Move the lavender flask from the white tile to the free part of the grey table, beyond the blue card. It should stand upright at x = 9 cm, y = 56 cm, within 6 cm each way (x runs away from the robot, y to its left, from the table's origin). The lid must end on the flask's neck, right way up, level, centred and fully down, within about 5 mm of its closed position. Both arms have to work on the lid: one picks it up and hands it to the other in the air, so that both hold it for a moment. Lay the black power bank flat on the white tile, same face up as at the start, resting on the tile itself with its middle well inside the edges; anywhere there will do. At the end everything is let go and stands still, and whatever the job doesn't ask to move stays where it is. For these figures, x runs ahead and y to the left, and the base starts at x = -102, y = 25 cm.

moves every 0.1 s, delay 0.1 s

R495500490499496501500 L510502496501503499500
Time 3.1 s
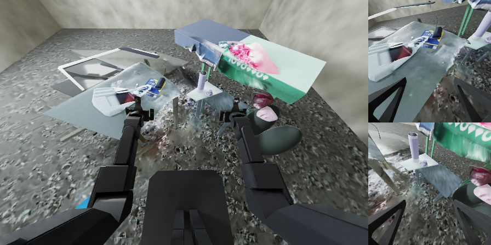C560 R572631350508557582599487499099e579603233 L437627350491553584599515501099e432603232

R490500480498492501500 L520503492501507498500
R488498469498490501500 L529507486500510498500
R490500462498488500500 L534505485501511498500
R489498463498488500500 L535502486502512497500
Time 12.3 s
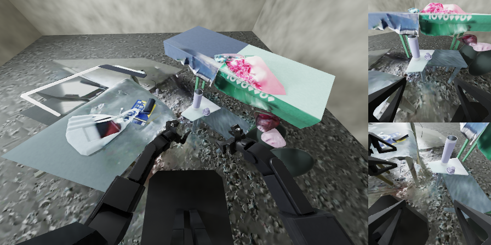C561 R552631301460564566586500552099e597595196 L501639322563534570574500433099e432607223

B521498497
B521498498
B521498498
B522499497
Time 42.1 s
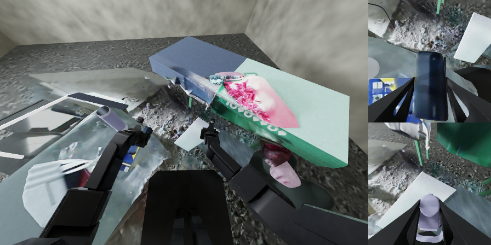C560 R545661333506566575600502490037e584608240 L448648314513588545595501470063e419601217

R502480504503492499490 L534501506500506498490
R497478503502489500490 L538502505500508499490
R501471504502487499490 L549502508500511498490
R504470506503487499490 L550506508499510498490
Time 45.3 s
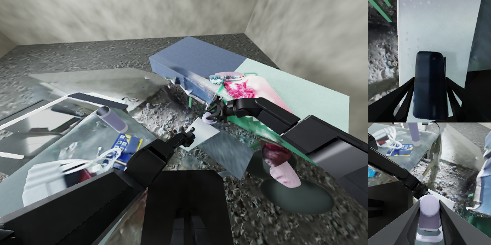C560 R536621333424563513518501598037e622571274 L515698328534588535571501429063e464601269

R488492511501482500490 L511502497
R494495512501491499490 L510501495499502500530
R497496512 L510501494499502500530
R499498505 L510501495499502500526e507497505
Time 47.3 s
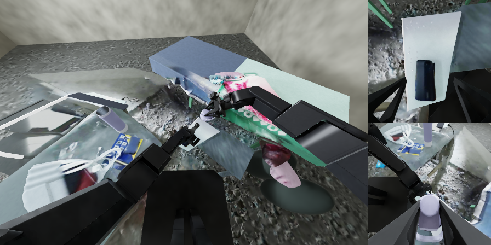C560 R533619336423563500499500600037e616567283 L521682328534588534570500428098e457605260

L492494499
L494493500
L496493500
L495498498
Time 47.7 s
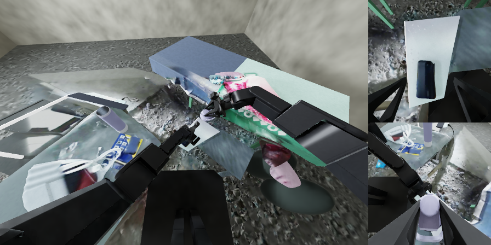C560 R533619336423563500499500600037e616567283 L521679328534588534569501428098e455605260

L494501496
L493503495
L494503496
L494503497
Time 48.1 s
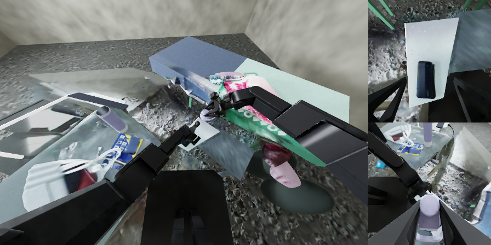C560 R533619336423563500499500600037e616567283 L521678328534587534569501428098e455605260

L493503497
L495502497
L499501498
hold
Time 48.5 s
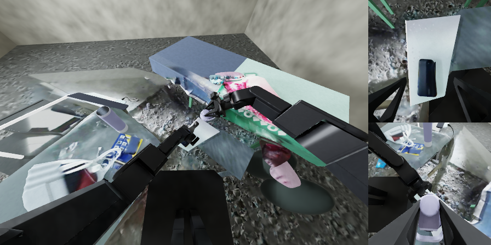C560 R533619336423563500499500600037e616567283 L519679328534588534569501428098e453605259

hold
hold
L497493501501503497500
L493487502502505494500
L481479507504507491500
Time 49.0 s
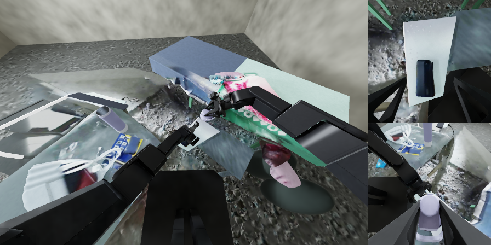C560 R533619336423563500499500600037e616567283 L520677327538587533567499426098e451605259

L476474507505509488500
L472470510506509487500
L473468512506509487500
L475467513507509487500
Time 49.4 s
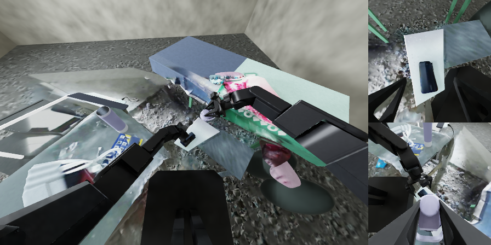C560 R533619336423563500499500600037e616567283 L513668326558576530554491417098e438603258

L475464517507508487500
L474465516507508487500
L474467515507509488500
R492500500 L474469514506509488500
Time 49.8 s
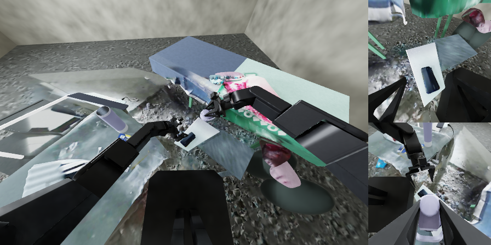C560 R533619336423563500499500600037e616568284 L505655328577559526539489409098e426597261

R484500500 L474470515505509488500
R470498499 L472475512504509489500
R461498498 L471479510504508490500
R471497496 L479490508502504496500
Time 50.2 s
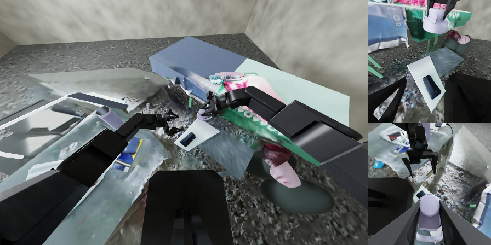C560 R527620337424565501501499600037e613569285 L498640331591538517522491403098e418590267

R471496495500498502490 L480489509502504495500
R470497498 L481480506503508490500
R473496496 L481487510502504496500
R470495495500497502490 L479487513503503496500
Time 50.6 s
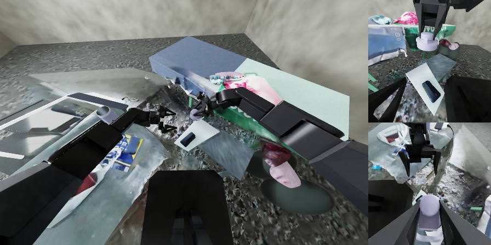C560 R516620337424564501501499600037e607572288 L493632332596526509511494401098e415584272

R476497499 L484485506502505492500
R474496499 L482489506501505495500
R482497497 L485492509502502498500
R488499498 L488495507501502499500
